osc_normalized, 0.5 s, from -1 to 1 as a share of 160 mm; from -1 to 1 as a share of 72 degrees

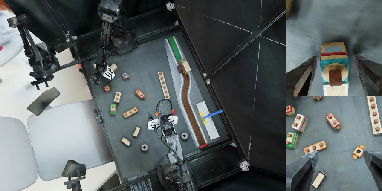R 7 -105 276, -1 69 -72, 97 -18 -18, 62. L -164 269 19, 1 0 -100, -46 89 0, 50. Camera -107 -197 1349, 8 18 -98, 93 -37 1

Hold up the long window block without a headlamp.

[0.000, 0.000, 0.000, 0.000, 0.000, 0.000, -1.00, -0.005, 0.000, 0.002, 0.000, 0.000, 0.000, 1.00]
